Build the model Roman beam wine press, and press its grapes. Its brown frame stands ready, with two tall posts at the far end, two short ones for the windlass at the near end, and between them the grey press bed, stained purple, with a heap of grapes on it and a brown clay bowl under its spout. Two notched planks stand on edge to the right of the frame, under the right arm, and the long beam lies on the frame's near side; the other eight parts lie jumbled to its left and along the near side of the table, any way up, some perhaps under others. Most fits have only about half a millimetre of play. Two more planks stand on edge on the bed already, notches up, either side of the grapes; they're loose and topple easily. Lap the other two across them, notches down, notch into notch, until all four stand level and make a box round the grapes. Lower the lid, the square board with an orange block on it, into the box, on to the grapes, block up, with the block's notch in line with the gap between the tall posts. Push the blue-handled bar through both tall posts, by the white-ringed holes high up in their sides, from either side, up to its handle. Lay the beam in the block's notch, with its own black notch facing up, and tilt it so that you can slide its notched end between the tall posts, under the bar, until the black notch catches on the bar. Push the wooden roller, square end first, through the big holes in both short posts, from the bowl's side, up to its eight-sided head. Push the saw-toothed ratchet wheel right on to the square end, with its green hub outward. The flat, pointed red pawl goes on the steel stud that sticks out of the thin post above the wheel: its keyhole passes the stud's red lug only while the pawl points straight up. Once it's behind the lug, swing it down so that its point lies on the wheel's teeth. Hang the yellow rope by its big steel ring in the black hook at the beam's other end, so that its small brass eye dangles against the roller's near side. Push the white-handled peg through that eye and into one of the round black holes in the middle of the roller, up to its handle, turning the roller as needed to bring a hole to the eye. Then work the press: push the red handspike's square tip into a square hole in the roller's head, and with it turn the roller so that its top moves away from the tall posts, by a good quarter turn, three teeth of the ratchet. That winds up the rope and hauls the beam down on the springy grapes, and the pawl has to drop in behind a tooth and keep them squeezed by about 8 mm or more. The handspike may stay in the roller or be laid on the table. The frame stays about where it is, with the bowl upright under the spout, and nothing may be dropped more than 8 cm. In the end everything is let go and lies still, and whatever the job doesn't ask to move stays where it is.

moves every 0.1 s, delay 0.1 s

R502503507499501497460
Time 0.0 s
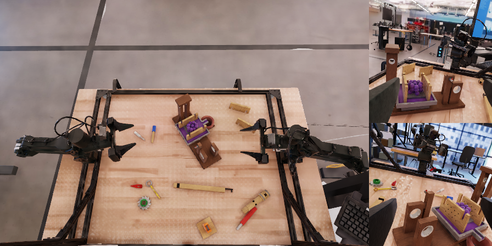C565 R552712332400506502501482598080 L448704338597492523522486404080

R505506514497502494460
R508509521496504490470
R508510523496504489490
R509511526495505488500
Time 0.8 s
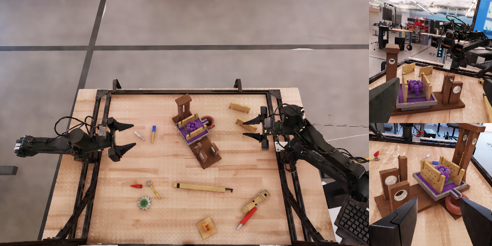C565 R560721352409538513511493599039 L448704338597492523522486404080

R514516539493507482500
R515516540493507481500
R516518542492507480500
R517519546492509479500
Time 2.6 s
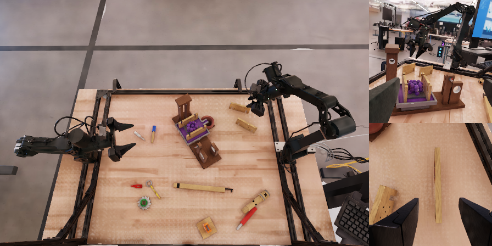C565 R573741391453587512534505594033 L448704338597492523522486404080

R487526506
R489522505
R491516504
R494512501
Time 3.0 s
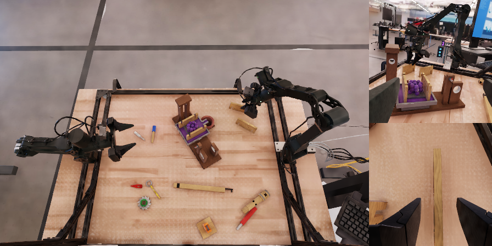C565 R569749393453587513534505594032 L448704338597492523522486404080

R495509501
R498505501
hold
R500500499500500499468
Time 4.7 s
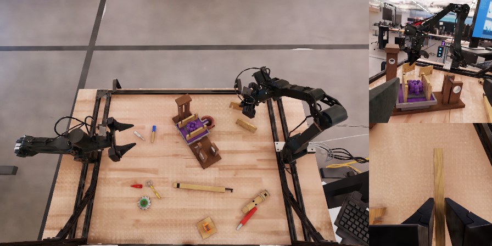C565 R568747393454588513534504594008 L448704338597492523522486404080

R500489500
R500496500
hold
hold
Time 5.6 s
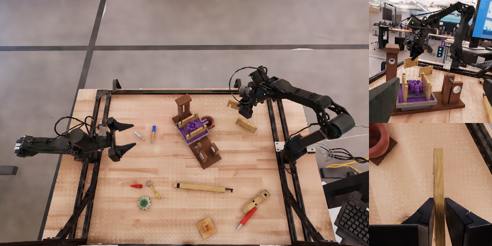C565 R559736385456588518546504589008 L448704338597492523522486404080

R454475472500516500493
R449477472500516500493
R447479472500517500493
R447480472500517500493
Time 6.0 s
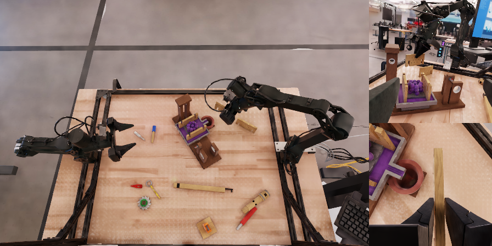C565 R539726374462588527564503577008 L448704338597492523522486404080

R447479473500517500493
R446481473500516500493
R446481474500516500493
R449489479500514500493
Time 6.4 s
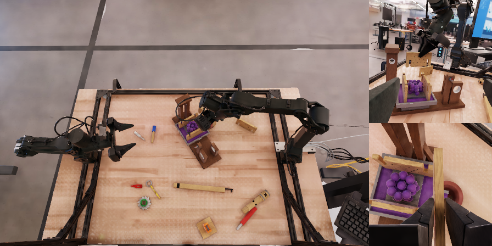C565 R517719363470589535580502560008 L448704338597492523522486404080

R450496483500512500493
R460503490500509500493
R468506492500507500493
R483513496500504500493
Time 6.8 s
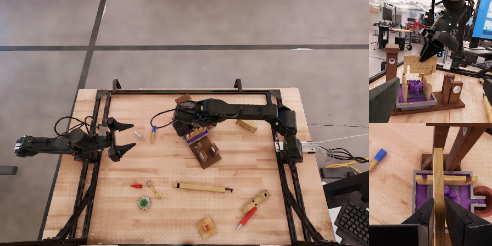C565 R500719358476589539587502549008 L448704338597492523522486404080

R493516498
R499512499
R500504501
hold
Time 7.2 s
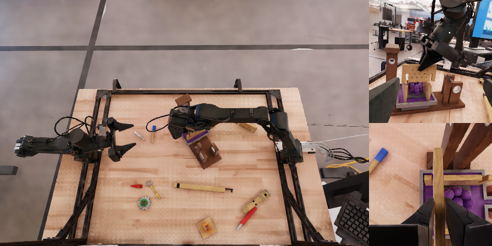C565 R499724357477589539588502547008 L448704338597492523522486404080

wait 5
R500502500
R499503498501500502493
R499505499
R499504499
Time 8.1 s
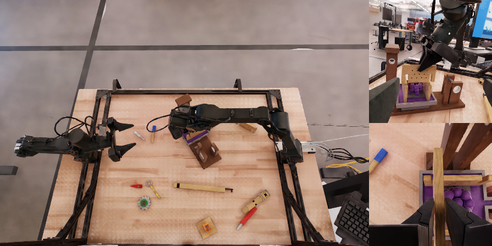C565 R498725357475588540588503548008 L448704338597492523522486404080

R500503500
R500504500
R500506500
R499505501
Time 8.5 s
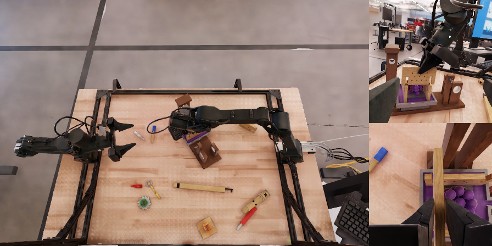C565 R499727357475588540588503548008 L448704338597492523522486404080

R500505501
R500505501
R500506500
R499504500
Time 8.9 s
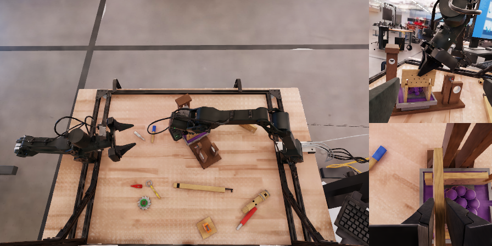C565 R498729357475588540588503548008 L448704338597492523522486404080

R500506501
R500504500
R500505501
R500505500
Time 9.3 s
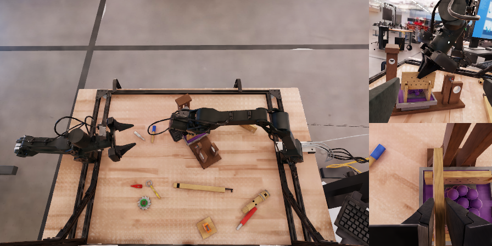C565 R498730357475588540588503548008 L448704338597492523522486404080

R500505500
R501506500
R500506501
R500504501
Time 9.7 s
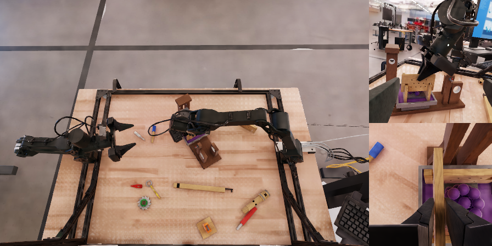C565 R498732357475588540588503548008 L448704338597492523522486404080

R500504501
R500504500
R500505500
R500505500
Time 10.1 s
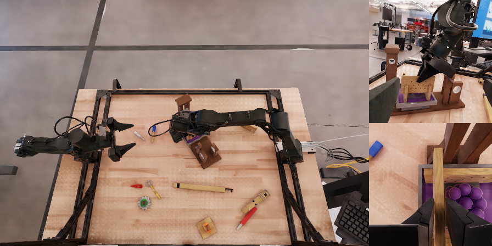C565 R499734357475588540588503548008 L448704338597492523522486404080

R500506501
R500506501
R500505500
R500505500
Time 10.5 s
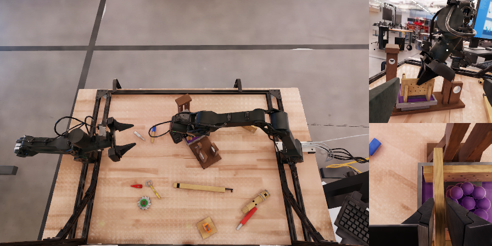C565 R498736357475588540588503548008 L448704338597492523522486404080

R500505500
R501506501
R500505500
R500506500
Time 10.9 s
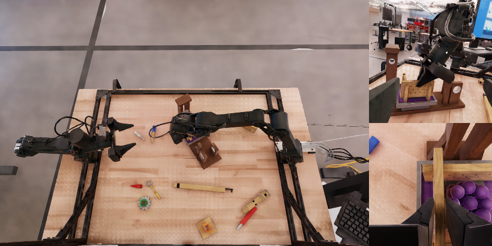C565 R499738357475588541588503548008 L448704338597492523522486404080

R499506500
R500505500
R501504500
R500504500
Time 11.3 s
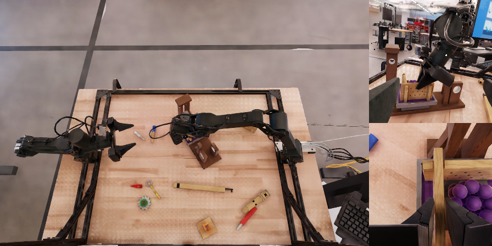C565 R498739357475588541588503548008 L448704338597492523522486404080

R501504501
R501503501
hold
hold
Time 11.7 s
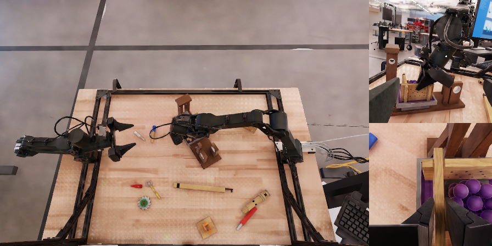C565 R498740357475588541588503548008 L448704338597492523522485404080

hold
R500503500
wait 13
R500500500500500500514
R500500500500500500506
hold
hold
hold
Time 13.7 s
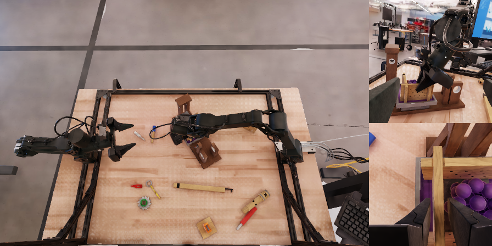C565 R499741357475588540588503548014 L448704338597492523522485404080

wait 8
R502494497
R504488494
R509482493500499500524
R513480492500498500524
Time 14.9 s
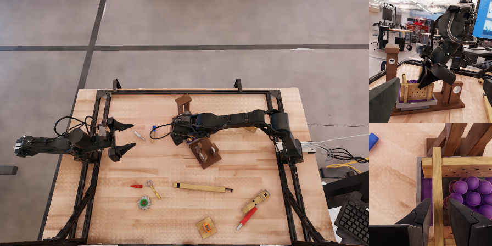C565 R500736355475588540588503548022 L448704338597492523522485404080

R526479496500496500515
R538479501500494499500
R551486506500492499500
R558492508500490499500
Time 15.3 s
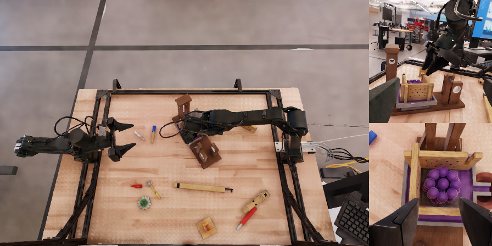C565 R514728355472588539584503554037 L448704338597492523522485404080

R562500508500489499500
R561504507500490499500
R560506508500490500500
R561505507500489500500
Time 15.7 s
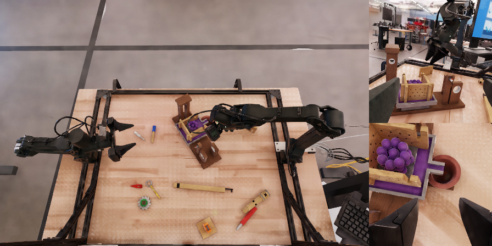C565 R539728358467588534575503566037 L448704338597492523522485404080

R561505507501489499500
R560505508501490499500
R558508507500490500500
R557511506499490500500
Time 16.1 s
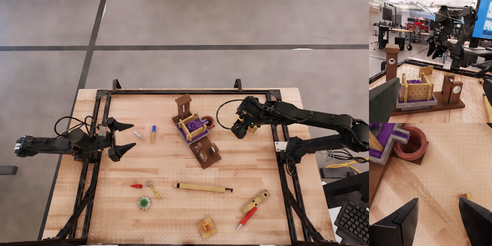C565 R563730362462588529565503576037 L448704338597492523522485404080

R546516505500492499500
R537521503500493499500
R525518502500495500500
R518514501500496500500
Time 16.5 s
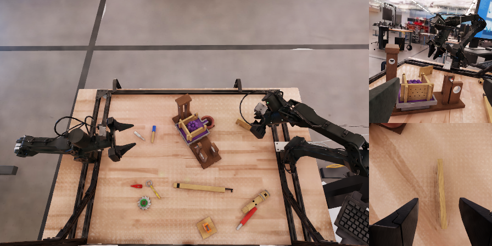C565 R578736363459588525557503582037 L448704338597492523522485404080

R509507501
R503502500
hold
hold
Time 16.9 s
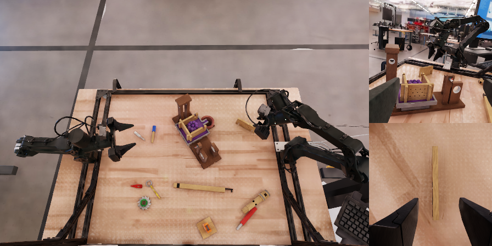C565 R580738364459588525556503583037 L448704338597492523522485404080

hold
hold
R496509503499500500495
R492517506500501501495
R488524508
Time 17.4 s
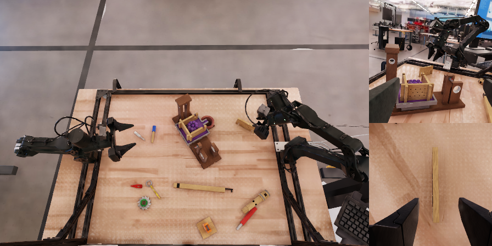C565 R579741365459588524556503583033 L448704338597492523522486404080

R487527508
R490522506
R492516505
R495511503
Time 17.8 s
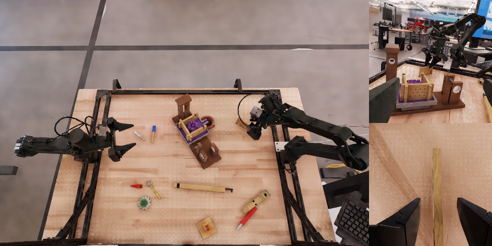C565 R575750368459588525557503582033 L448704338597492523522486404080

R495508503
R498505500
hold
R500501500500500500467
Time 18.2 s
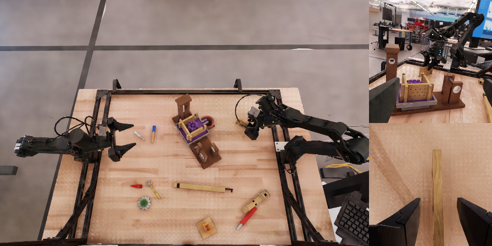C565 R574752368459588525557503582033 L448704338597492523522486404080

R501501499499500500467
R501501499500500500480
R500501500500500500493
R500500500500500500493
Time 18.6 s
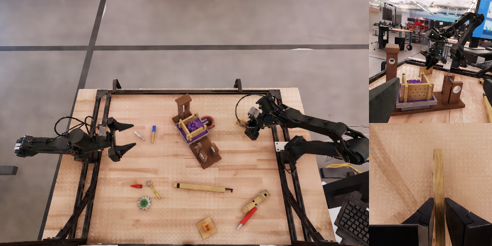C565 R574752368458587525557503582008 L448704338597492523522486404080

R500500500500500500493
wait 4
R500493499
R500484499
R499479501
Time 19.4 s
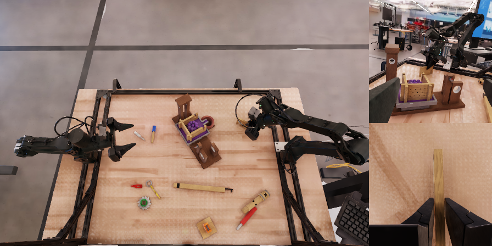C565 R574749368459588524557504582008 L448704338597492523522486404080

R499481501
R500488502
R500495502
R499498502
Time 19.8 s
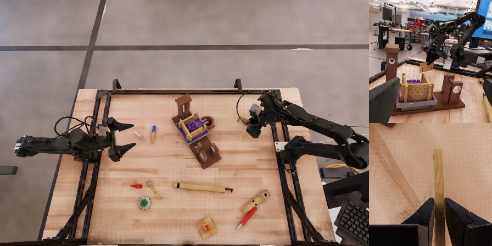C565 R574745368459588525557504582008 L448704338597492523522486404080

R499498501
R499498501
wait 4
R491496500500502500493
R482492500500504500493
R468486499500508500493
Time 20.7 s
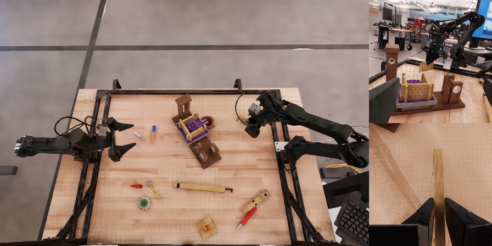C565 R570743368459588526559504581008 L448704338597492523522486404080

R458482499500510500493
R450477498500512500493
R446476498499512500493
R445476498499512500493
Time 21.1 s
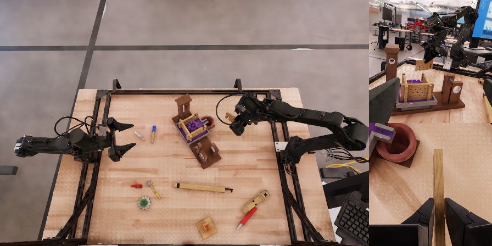C565 R551734367464588531570504571008 L448704338597492523522486404080

R445476499500513500493
R445476498500513500493
R446476498499512500493
R453479498499511500493
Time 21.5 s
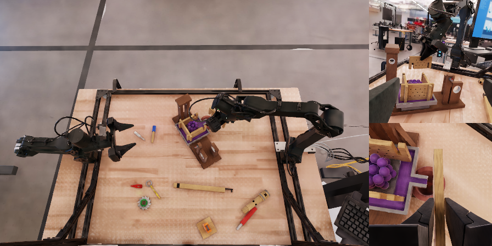C565 R529725367470588537581504558008 L448704338597492523522486404080

R459481498500510500493
R469489498500507500493
R476495499500505500493
R487506500
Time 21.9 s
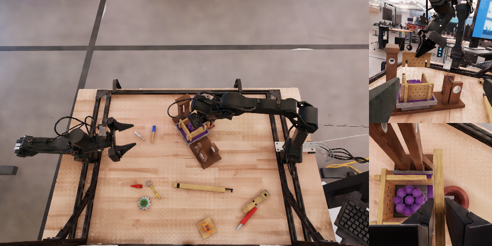C565 R515720366474588539587503549008 L448704338597492523522486404080

R495513500
R500512500
R501505500
hold
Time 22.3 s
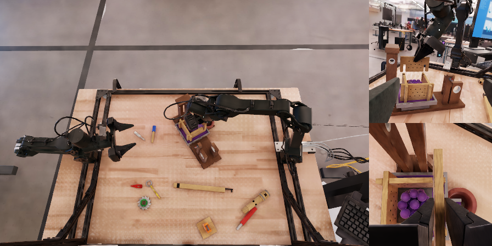C565 R514723366475588540588503548008 L448704338597492523522486404080

hold
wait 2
R500503499
R499504499501501500493
R500505499
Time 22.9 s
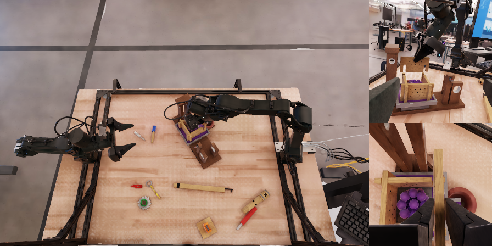C565 R514724366475588540588503548008 L448704338597492523522486404080

R500504500501501501493
R500504500
R500504501
R499505500
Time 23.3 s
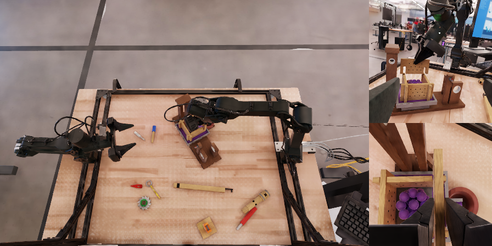C565 R514726366475588541588503547008 L448704338597492523522486404080

R499505499
R501506501
R500506500
R500506500
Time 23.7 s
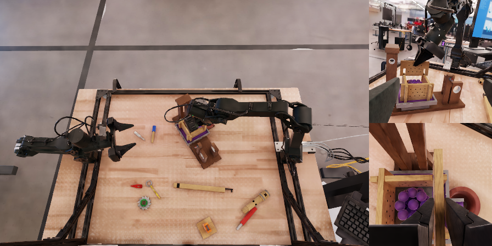C565 R514728366475588541588503547008 L448704338597492523522486404080

R501505501
R500505500
R500505500
R499506500
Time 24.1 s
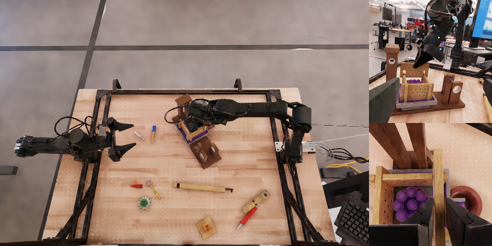C565 R514729366475587541588503547008 L448704338597492523522486404080

R500506500
R500506500
R500505501
R500505500
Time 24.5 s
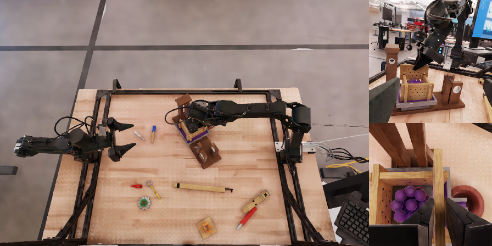C565 R514732366475588541588503547008 L448704338597492523522486404080

R500504500
R501504501
R500504500
R499505500
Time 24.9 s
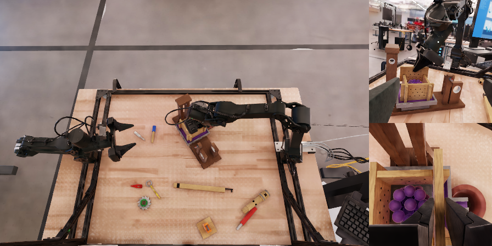C565 R514733366475587541588503547008 L448704338597492523522486404080

R500505500
R501506500
R500506500
R500505500
